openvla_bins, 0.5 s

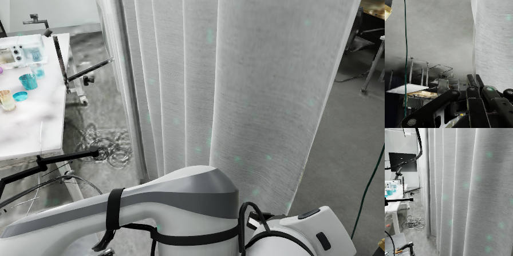R 183 185 546, 33 7 94, -91 -25 33, 3. Camera 1027, 0 -78 -62

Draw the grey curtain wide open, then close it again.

110 97 167 128 128 128 1
